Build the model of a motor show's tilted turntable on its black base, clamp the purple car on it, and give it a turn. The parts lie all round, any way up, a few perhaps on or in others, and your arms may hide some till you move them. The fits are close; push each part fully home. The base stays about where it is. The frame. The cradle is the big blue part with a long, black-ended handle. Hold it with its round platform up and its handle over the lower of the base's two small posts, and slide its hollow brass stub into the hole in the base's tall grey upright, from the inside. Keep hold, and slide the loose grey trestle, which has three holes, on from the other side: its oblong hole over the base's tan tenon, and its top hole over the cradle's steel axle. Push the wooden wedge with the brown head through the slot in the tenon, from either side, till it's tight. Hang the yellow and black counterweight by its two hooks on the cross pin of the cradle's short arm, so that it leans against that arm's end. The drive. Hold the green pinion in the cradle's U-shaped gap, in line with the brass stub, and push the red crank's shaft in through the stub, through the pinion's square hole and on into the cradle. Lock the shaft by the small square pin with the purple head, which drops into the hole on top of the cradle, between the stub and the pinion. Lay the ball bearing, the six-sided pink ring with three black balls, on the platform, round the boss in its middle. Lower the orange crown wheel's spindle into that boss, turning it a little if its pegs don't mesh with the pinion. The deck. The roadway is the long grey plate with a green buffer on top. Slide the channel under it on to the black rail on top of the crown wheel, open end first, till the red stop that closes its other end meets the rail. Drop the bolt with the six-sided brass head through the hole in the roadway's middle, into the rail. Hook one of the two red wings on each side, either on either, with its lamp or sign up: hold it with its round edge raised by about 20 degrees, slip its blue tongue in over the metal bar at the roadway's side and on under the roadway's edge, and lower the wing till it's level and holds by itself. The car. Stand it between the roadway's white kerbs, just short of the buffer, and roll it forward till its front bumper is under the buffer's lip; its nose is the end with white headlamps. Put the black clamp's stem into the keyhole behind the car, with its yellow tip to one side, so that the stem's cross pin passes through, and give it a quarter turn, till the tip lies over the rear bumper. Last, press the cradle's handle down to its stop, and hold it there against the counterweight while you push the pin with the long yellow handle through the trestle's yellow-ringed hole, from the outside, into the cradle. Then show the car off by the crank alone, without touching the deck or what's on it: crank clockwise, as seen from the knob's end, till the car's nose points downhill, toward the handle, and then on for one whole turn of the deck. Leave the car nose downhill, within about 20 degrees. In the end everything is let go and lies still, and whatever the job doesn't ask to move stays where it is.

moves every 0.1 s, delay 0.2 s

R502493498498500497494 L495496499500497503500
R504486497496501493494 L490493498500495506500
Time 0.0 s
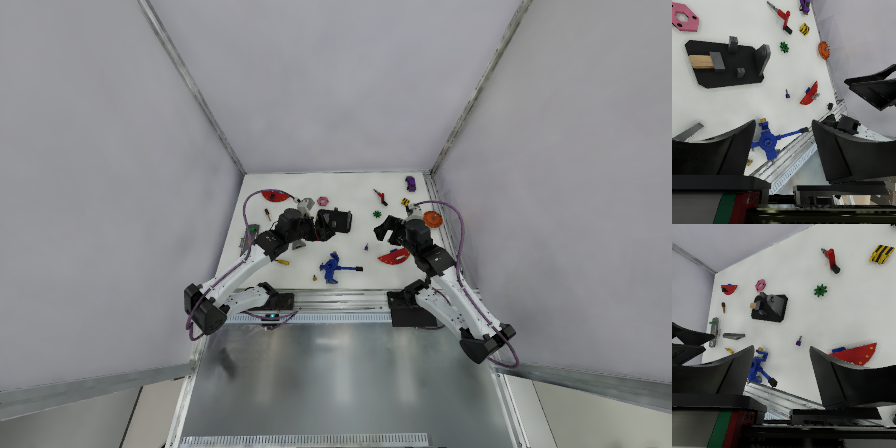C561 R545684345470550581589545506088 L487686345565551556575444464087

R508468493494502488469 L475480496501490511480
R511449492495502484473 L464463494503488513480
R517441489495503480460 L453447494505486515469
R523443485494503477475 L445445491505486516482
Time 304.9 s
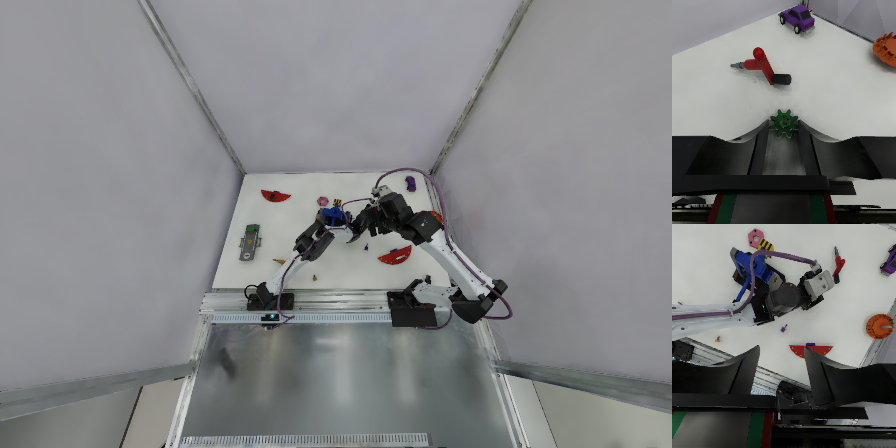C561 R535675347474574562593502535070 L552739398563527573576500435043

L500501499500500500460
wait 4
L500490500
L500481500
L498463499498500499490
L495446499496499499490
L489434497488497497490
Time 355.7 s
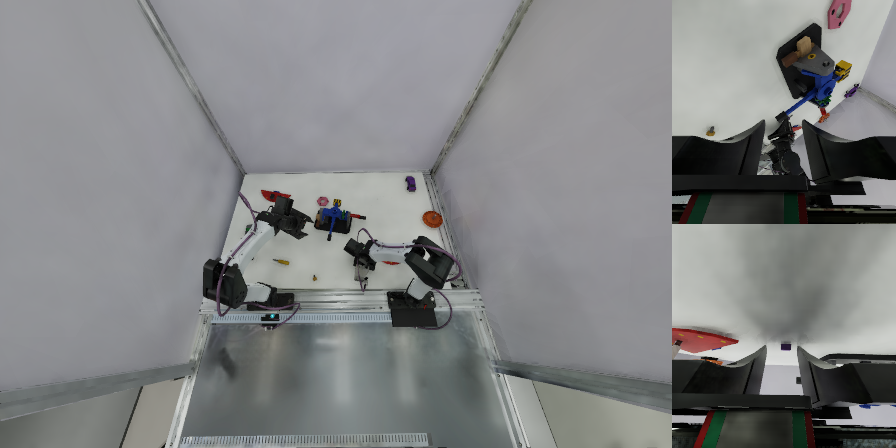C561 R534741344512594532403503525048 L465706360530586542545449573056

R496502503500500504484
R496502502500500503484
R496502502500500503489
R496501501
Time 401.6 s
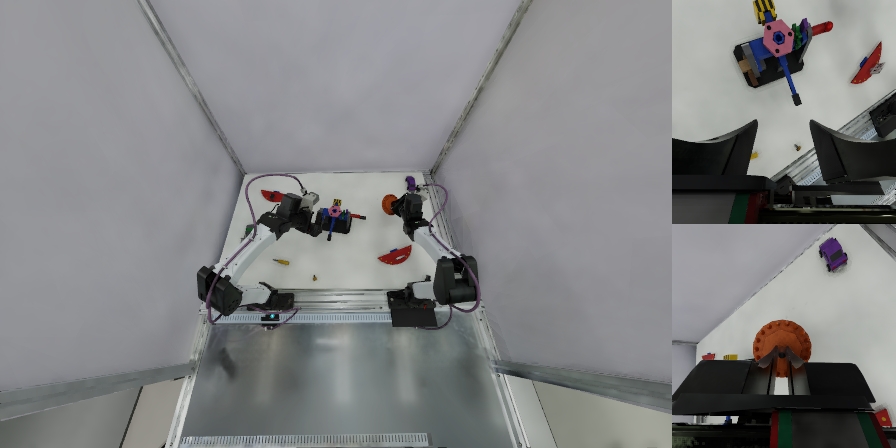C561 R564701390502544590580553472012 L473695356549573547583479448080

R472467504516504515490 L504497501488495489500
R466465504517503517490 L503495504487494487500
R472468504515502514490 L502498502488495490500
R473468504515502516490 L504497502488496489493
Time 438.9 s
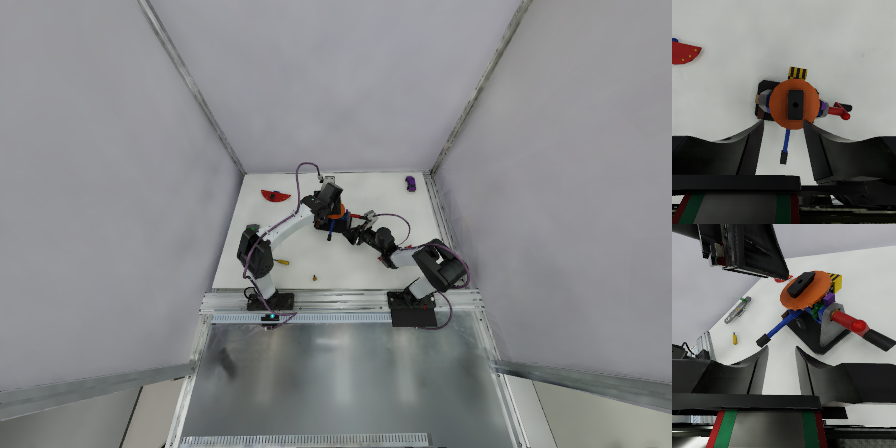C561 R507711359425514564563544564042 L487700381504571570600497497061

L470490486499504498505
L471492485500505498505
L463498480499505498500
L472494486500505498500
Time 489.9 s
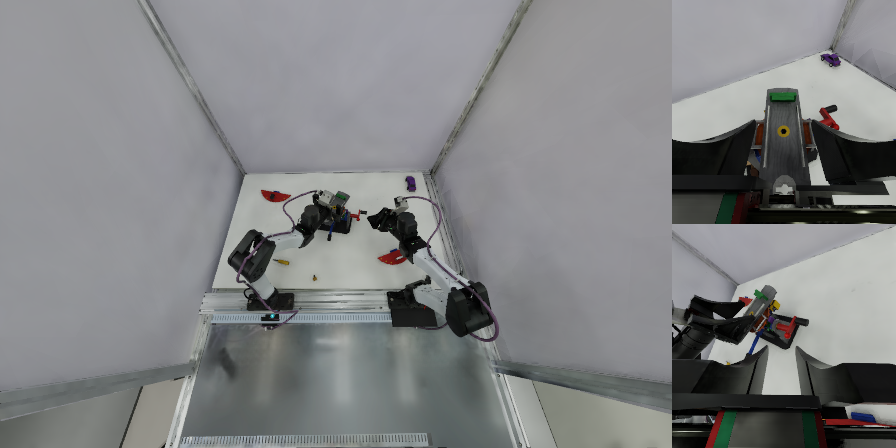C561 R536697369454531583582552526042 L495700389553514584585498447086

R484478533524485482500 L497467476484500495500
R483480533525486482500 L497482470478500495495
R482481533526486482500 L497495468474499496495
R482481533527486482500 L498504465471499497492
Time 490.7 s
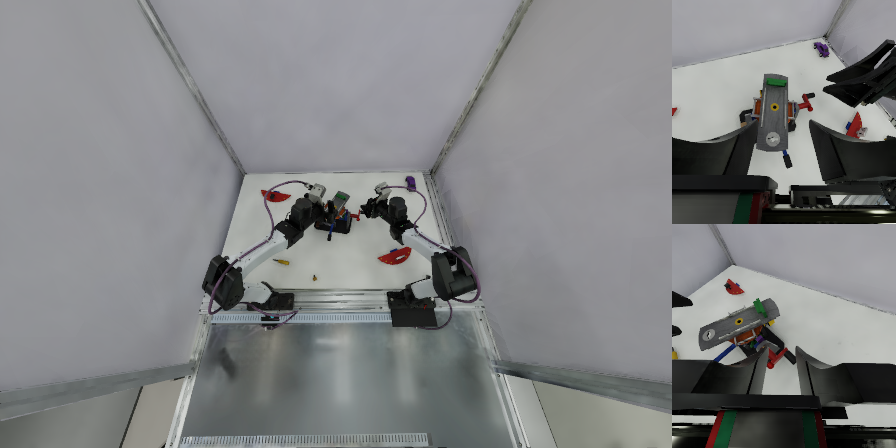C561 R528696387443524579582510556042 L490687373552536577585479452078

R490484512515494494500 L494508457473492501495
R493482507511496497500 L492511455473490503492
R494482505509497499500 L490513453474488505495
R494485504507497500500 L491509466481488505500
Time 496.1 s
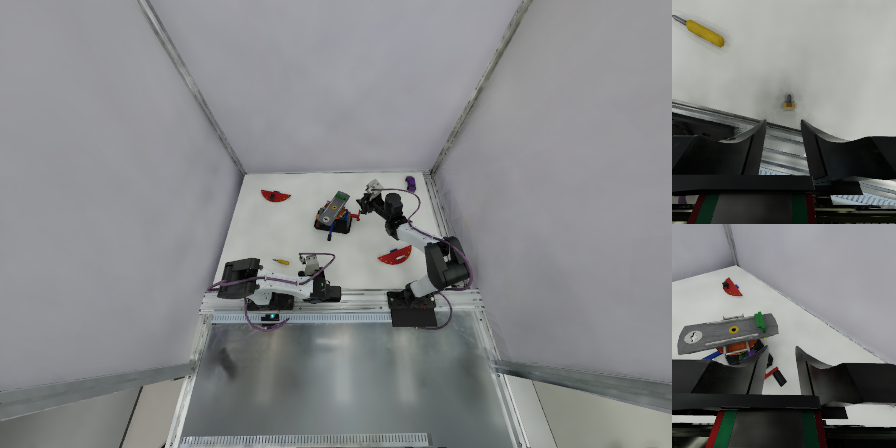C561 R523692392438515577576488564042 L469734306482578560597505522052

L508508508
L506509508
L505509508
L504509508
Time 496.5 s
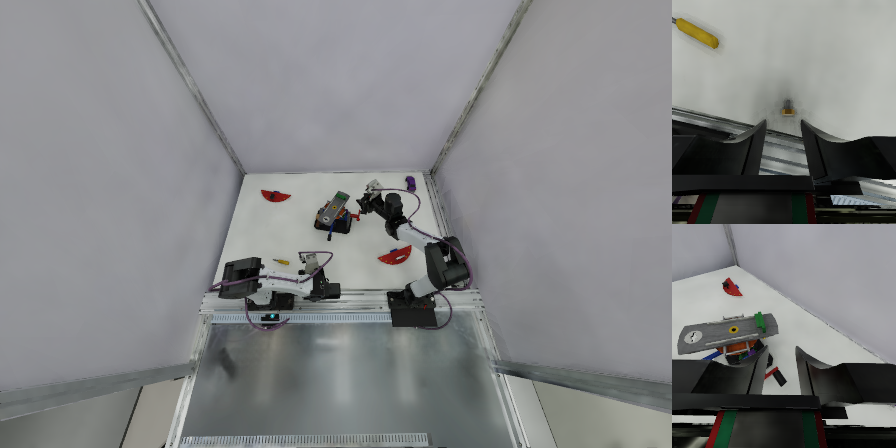C561 R523692392438515577576488564042 L470736308483578560597504523052

L504508507
L505506507
L504506507
L504506507
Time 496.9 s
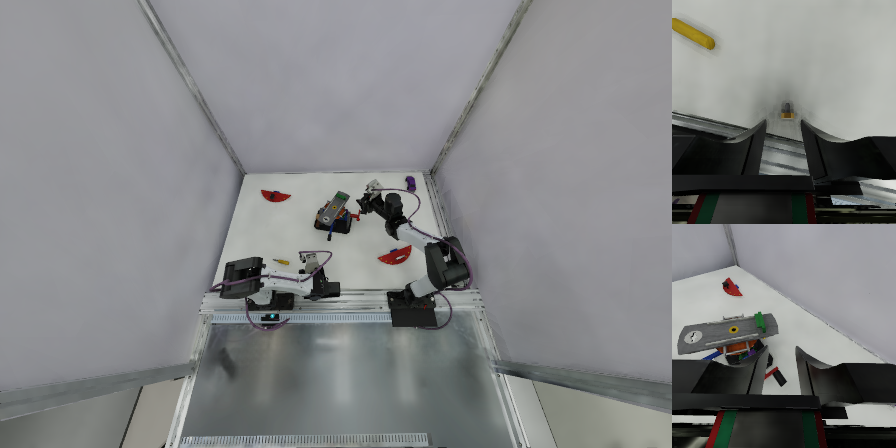C561 R523692392438515577576488564042 L469738309483578560597504523052

L504505506
L504504505
L504503504500501499484
L504503504500501499484
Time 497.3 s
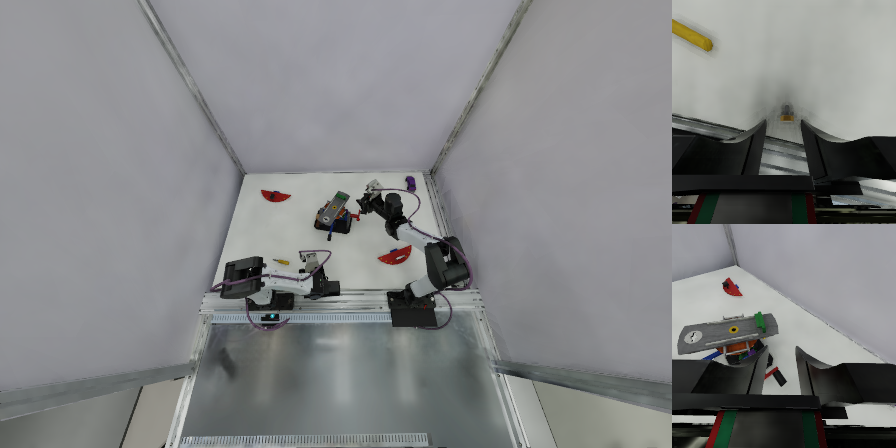C561 R523692392438515577576488564042 L469739310483578560597503523052

L504503504500500499489
L504502503
L503502502
hold
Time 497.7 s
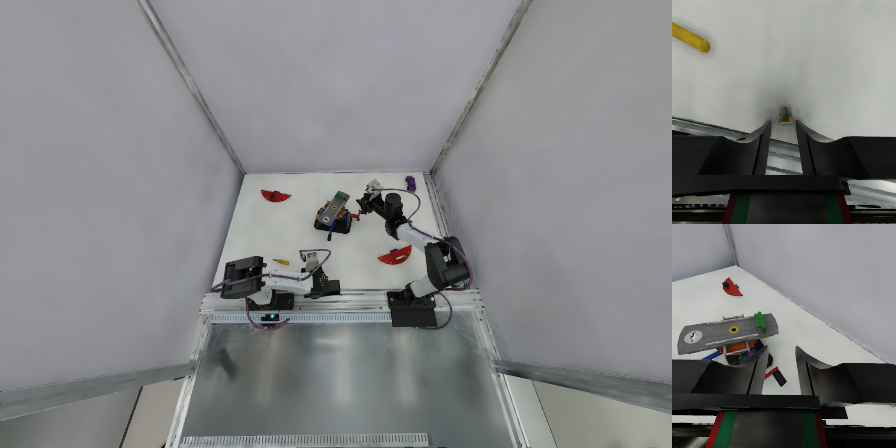C561 R523692392438515577576488564042 L470739310484578560597503522036

hold
L500500500500500500463
L499500500500500500463
L499500500500500500477
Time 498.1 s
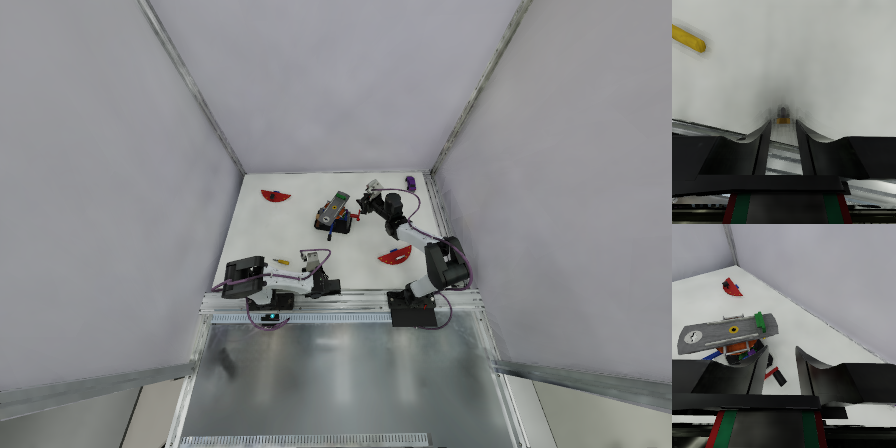C561 R523692392438515577576488564042 L471740311484578560597502522030

L499500500500500500481
L499500500500500500481
L499500500500500500481
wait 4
L500489500
L500479500
L504464501498497499490
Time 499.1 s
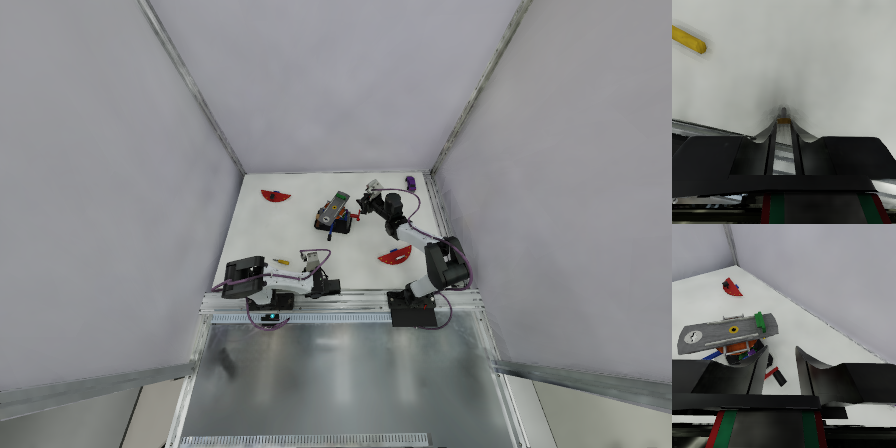C561 R523692392438515577576488564042 L470740311484578561597502522019

L511452502495494497490
L523450506491489493490
L526456506487484492490
L525466506483482492490
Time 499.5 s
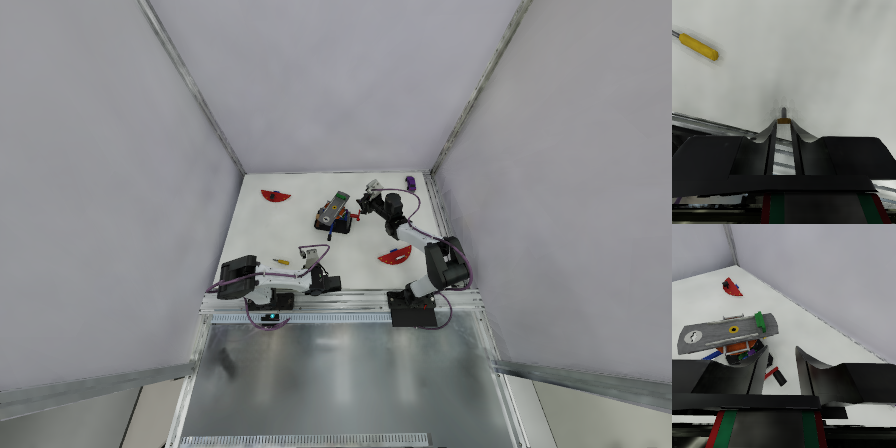C561 R523692392438515577576488564042 L472731313484579560597501525019

L526473505481481491490
L528479507480480490490
L530479508480480489490
L532478512481480487490
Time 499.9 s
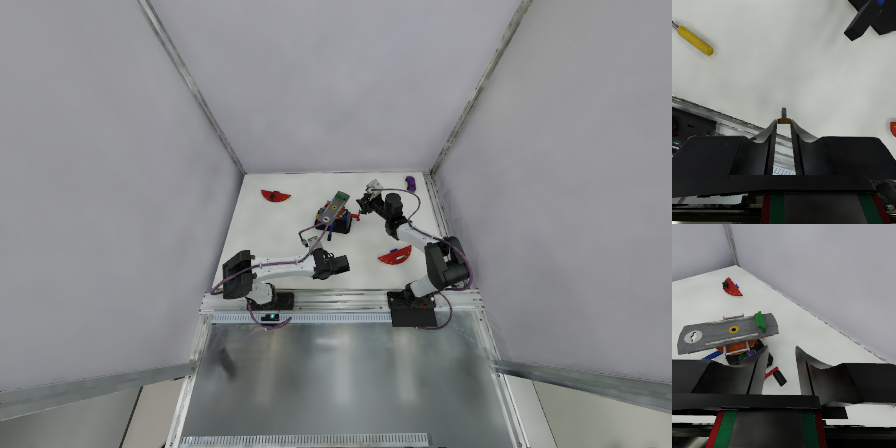C561 R523692392438515577576488564042 L480721319482586548591496542019

L533478514482480485490
L531478517482479484490
L531477519482479483490
L530477523482480483490
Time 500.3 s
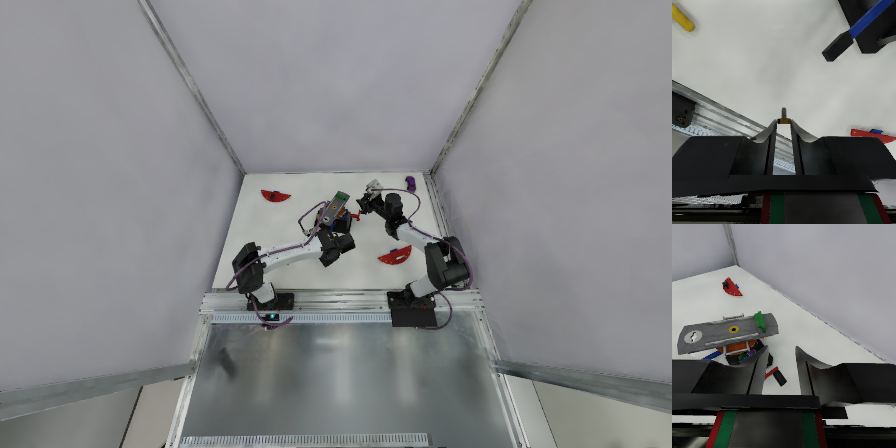C561 R523692392438515577576488564042 L489715327485594530578493562019

L530477524483480482490
L523482514486486486490
L522481515487486486490
L521479518487486485490
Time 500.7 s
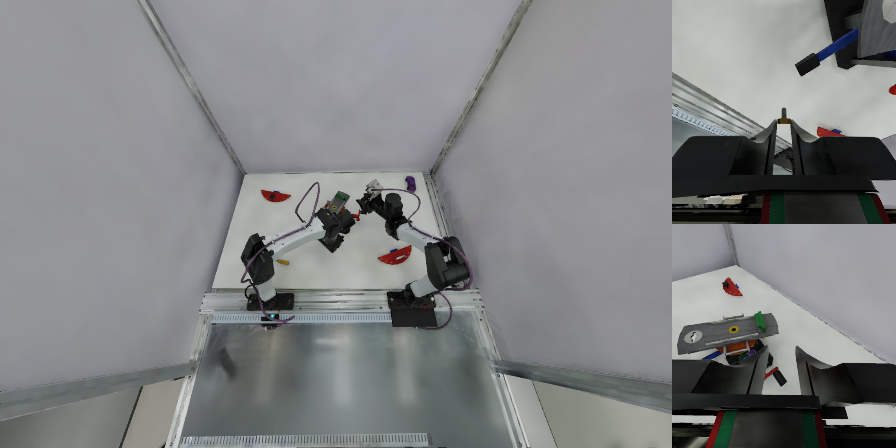C561 R523692392438515577576488564042 L495710339493598517563491577019

L520481515489488486490
L518480521489486485490
L517480522488486484490
L518476531488484481490
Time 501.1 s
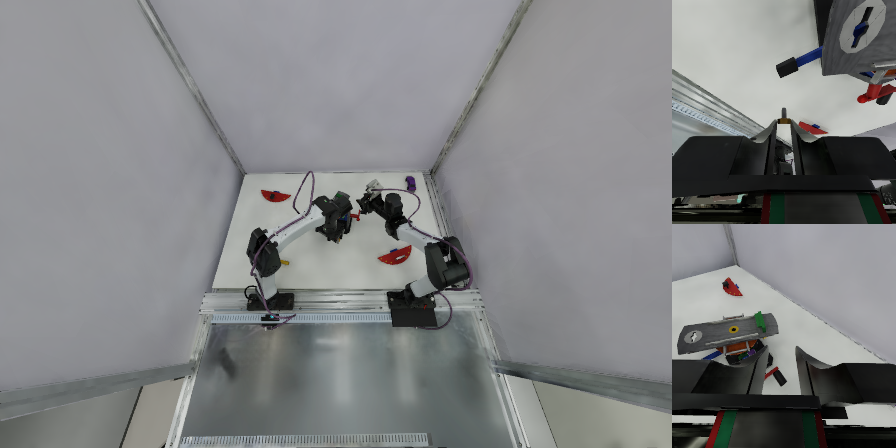C561 R523692392438515577576488564042 L497707345500600510554492584019

L517475536489483480490
L513480524490487484490
L513479523491488483490
L513478523490488482490
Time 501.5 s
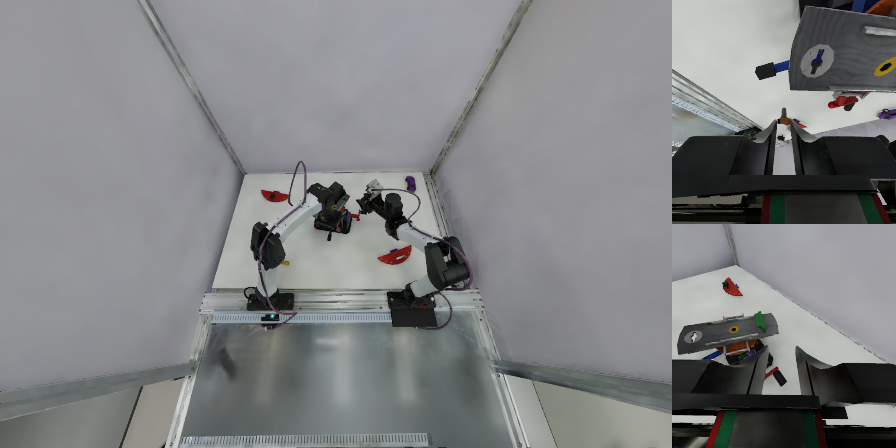C561 R523692392438515577576488564042 L498703357511599504539492592019

L513479518492491484490
L509479526492489483490
L505479528492488482490
L509480520493491484490
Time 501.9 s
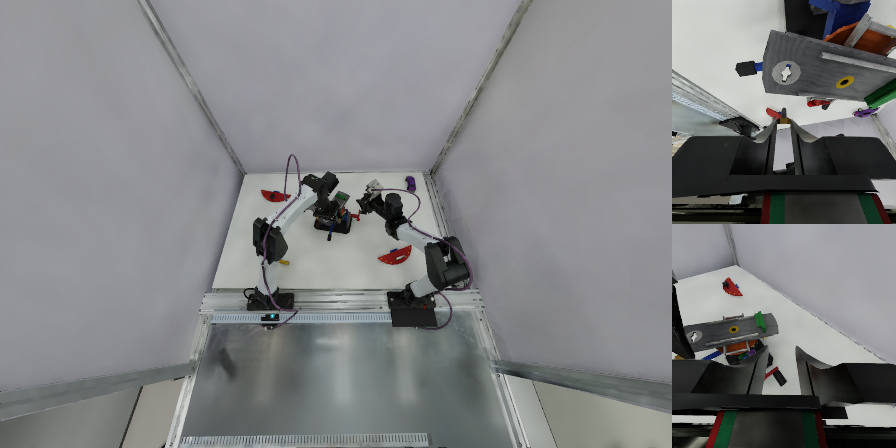C561 R523692392438515577576488564042 L498700366521598501528493596019

L506480524493490483490
L505480525494490482490
L508480520495492483490
L505483520495492483490
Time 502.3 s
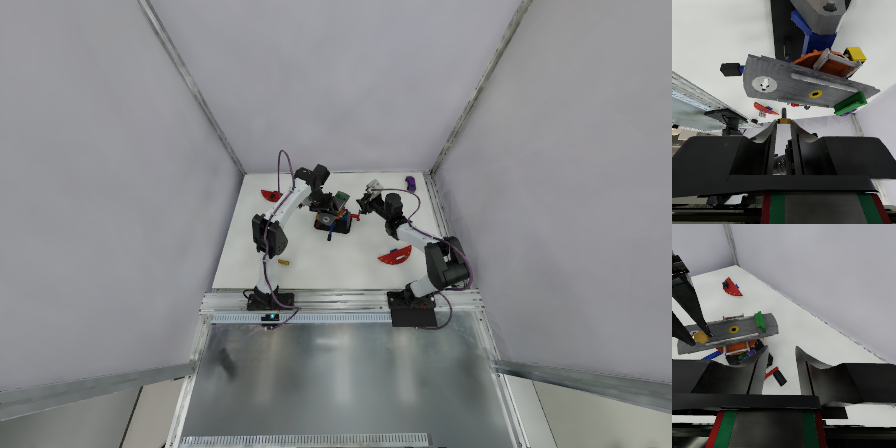C561 R523692392438515577576488564042 L496698375530595500517495598019

L504484520496492483490
L506484521496493483490
L508485519498494485490
L510488516499496486490
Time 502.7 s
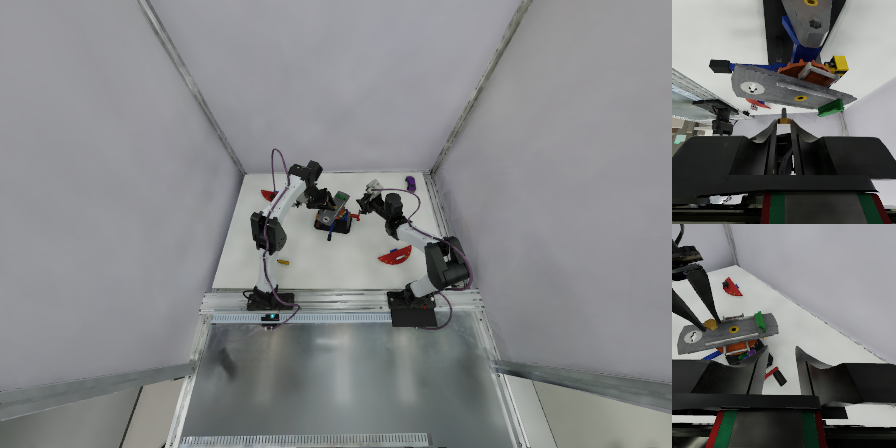C561 R523692392438515577576488564042 L492698381537593498509499600019

L512491511499497487490
L513493509500498488490
L512497507499498489490
L511497505498498490490
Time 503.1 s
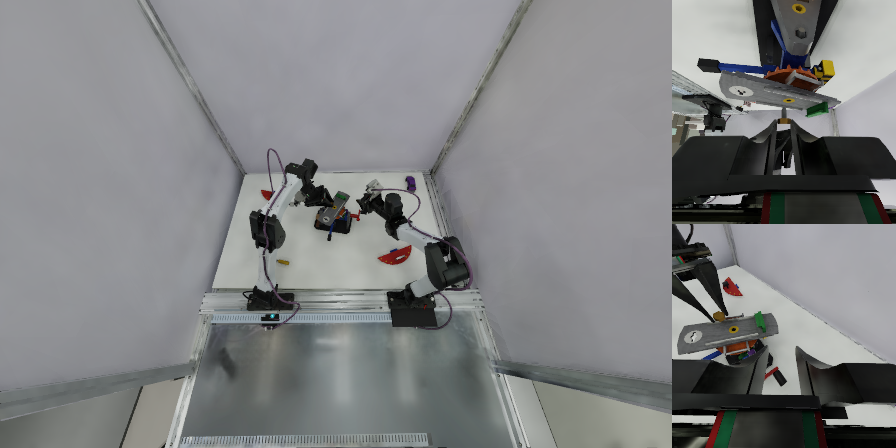C561 R523692392438515577576488564042 L491698385542591500504499600019

L512497503499498490490
L513496502499499491490
L513498501499499491490
L513492502500499491490
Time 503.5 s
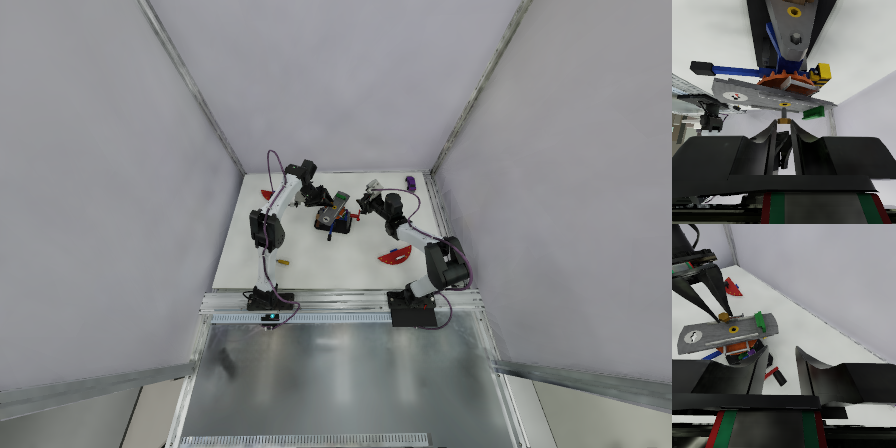C561 R523692392438515577576488564042 L491701386544590500503499600019

L513490501500499491490
L512490501500500492490
L511490501500500493490
L510489501501499493490
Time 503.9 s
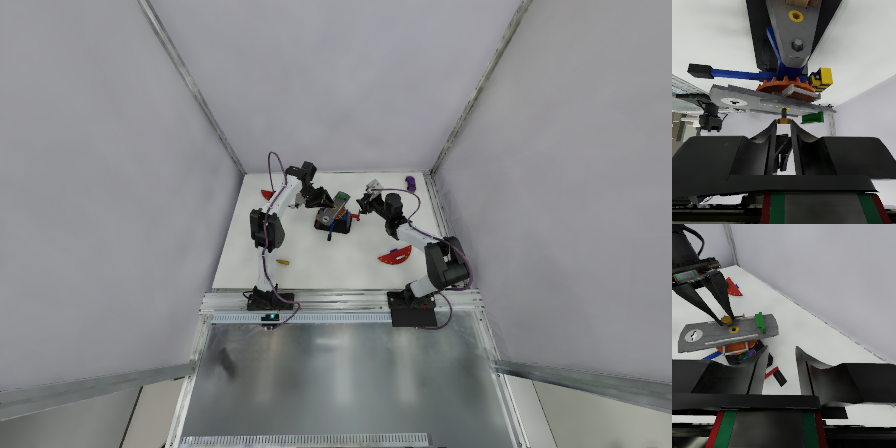C561 R523692392438515577576488564042 L491702387545589499502500600019

L511490500500500493490
L511490499500500493490
L509490500500500494490
L508491499500500495490
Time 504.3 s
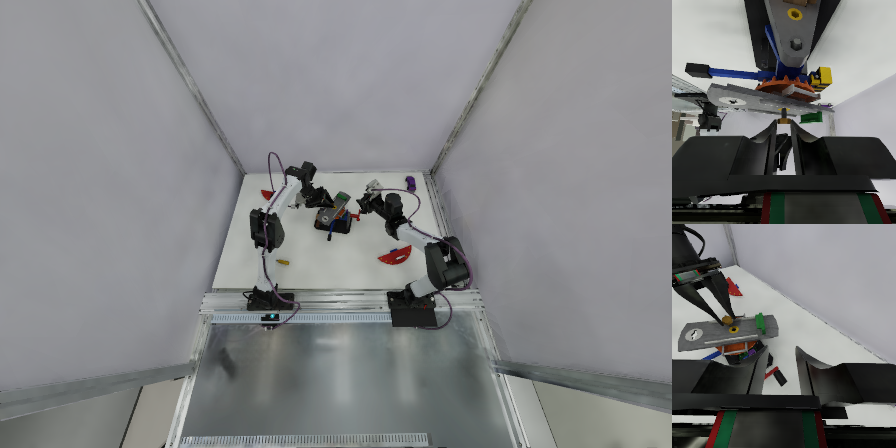C561 R523692392438515577576488564042 L491702387546589499502500600019

L506492498500500496490
L504493498
L502495498
L501496498
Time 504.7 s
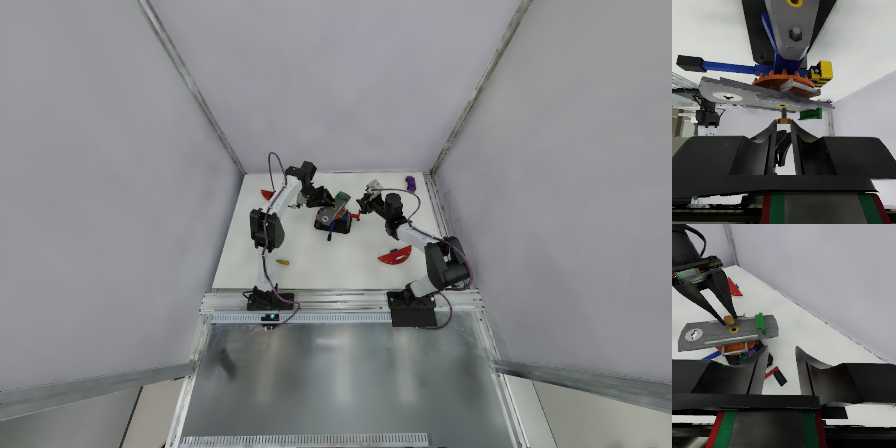C561 R523692392438515577576488564042 L493701387550587499501500600019

L500496498
L500497499
L500497499
L500497499
L500497499
L500497499
hold
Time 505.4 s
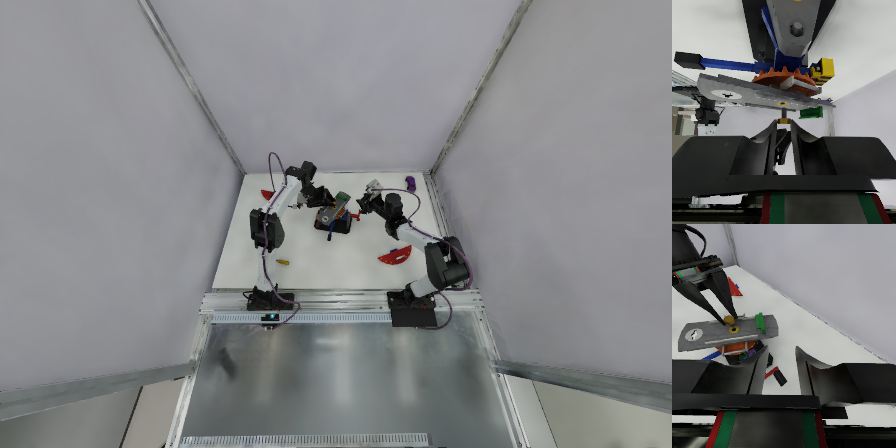C561 R523692392438515577576488564042 L493700387551586499501500600019

hold
hold
hold
L500502500500503501490
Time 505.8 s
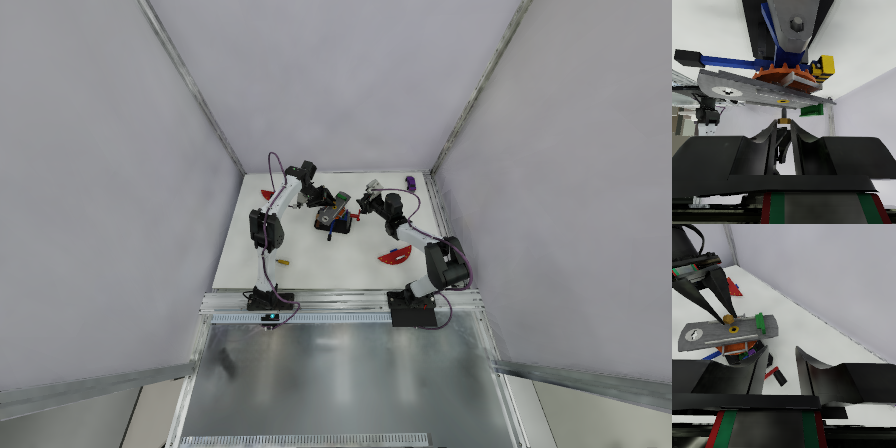C561 R523692392438515577576488564042 L493700387551586500501500600019

L501503499500507501490
L501506500500507501490
L502510501500507501490
L502517501498506501490
L502519501497504501490
L502517502497503501490
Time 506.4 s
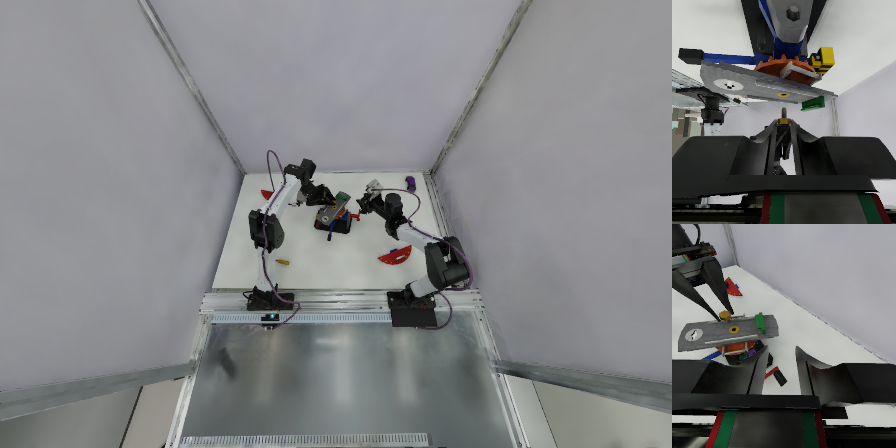C561 R523692392438515577576488564042 L493697386551586500506497600019

L502514503498502501490
L502514503498502501490
L502514503498502501490
L502512503
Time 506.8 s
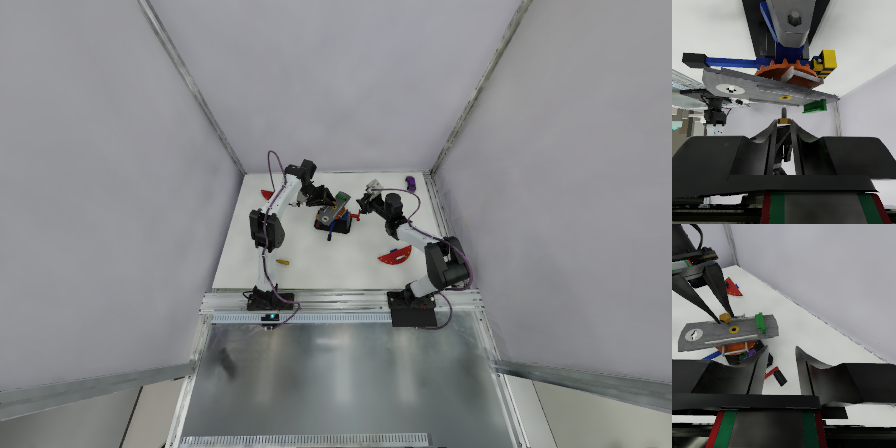C561 R523692392438515577576488564042 L493698386551586499507497600019

L501508502
hold
L500497500
L500497500
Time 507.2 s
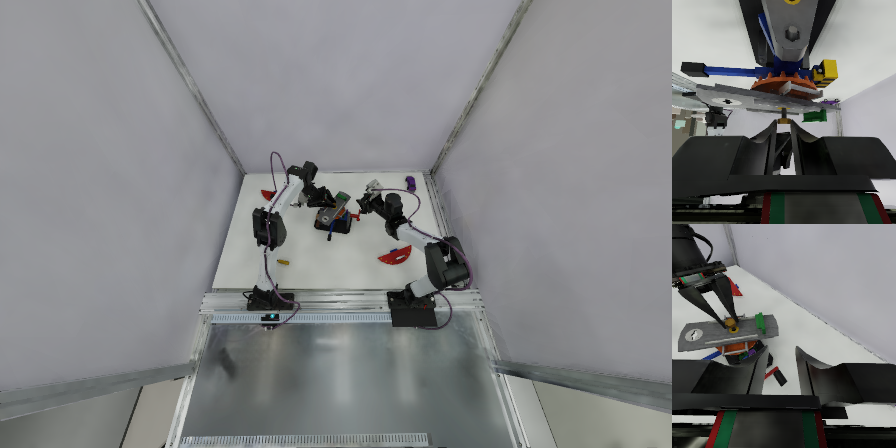C561 R523692392438515577576488564042 L494703387550587496509500600019

L500497500
L500497500
L500498500
L500498500
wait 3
L500500499500499499490
L500502499
L500503498
L500504498
L500504498
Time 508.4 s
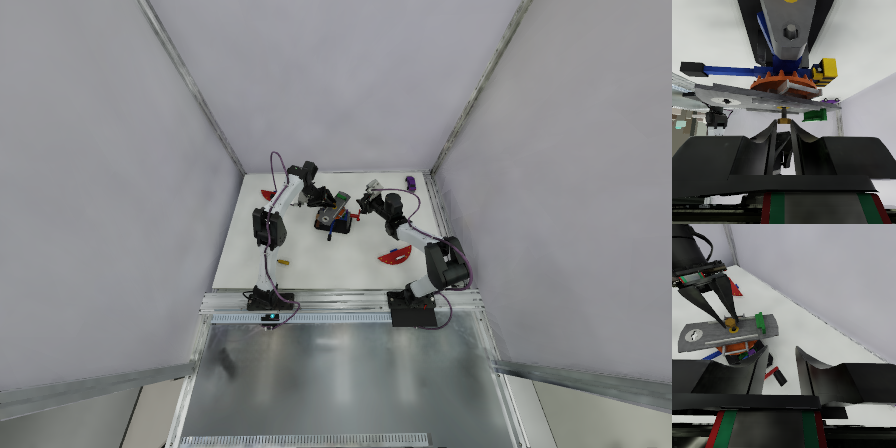C561 R523692392438515577576488564042 L494702387550587496509499600019

L500503499
L500503499
L500503499
L500502499
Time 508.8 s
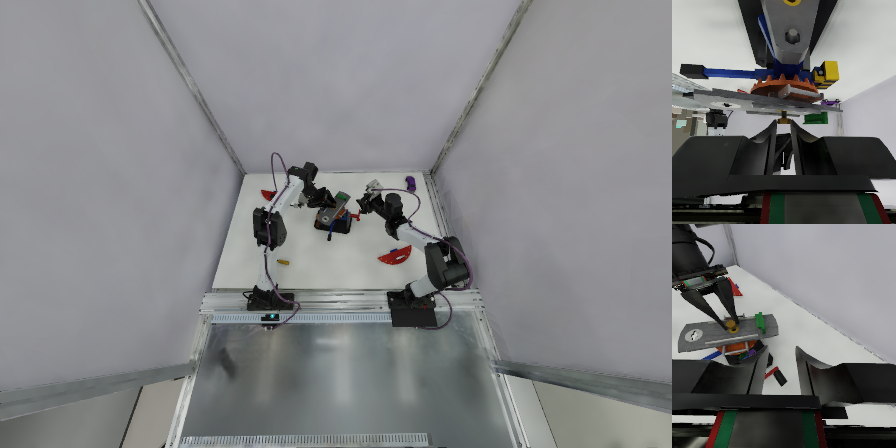C561 R523692392438515577576488564042 L494704387550586496509500600019

hold
hold
hold
hold
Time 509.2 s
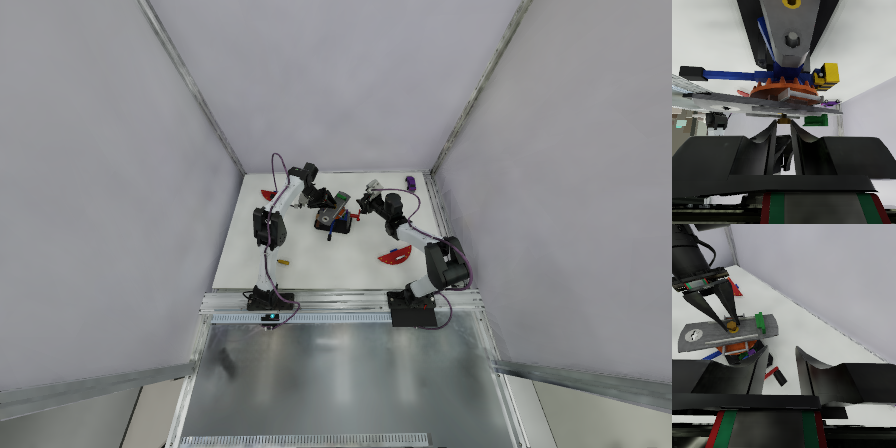C561 R523692392438515577576488564042 L494705387550586495509500600020

L500496500
L499495500
L499497500
hold
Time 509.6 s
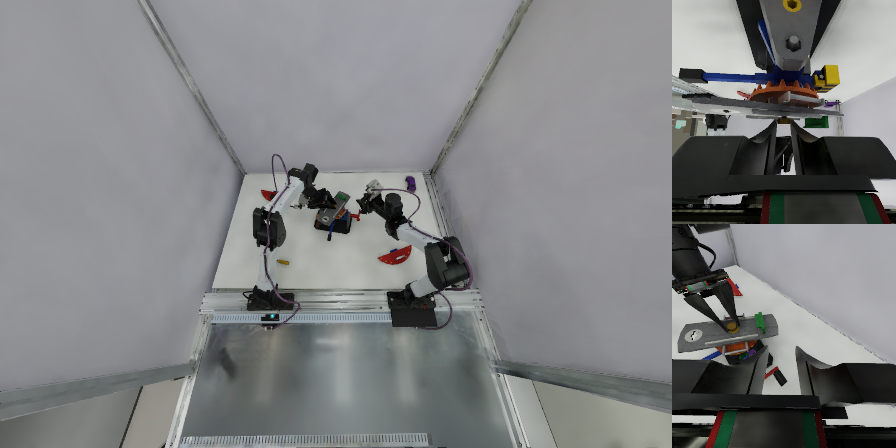C561 R523692392438515577576488564042 L494705387550586496509499600020

hold
L500502500
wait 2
L499503500
L499504501
L499506501
L500507501
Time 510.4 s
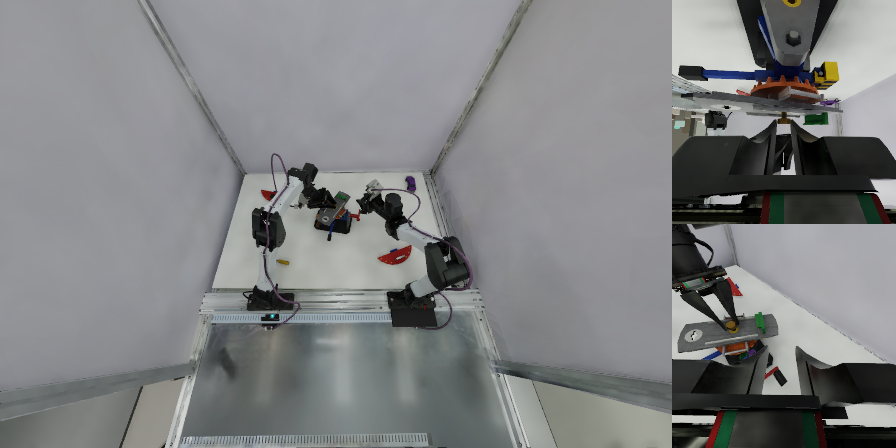C561 R523692392438515577576488564042 L494704387551586497508499600020

L499507501
L499505501
L499503501
L499502501
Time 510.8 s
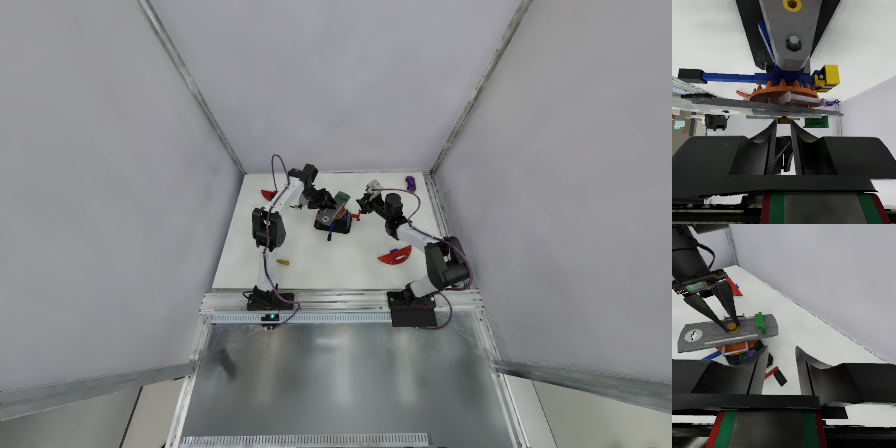C561 R523692392438515577576488564042 L494705387551586497508499600020

L499502501
L499502501
L499502501
L499502501
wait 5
L500501500
L500500500
L500500500500500500531
L500500500500500500531
L500500500500500500529
hold
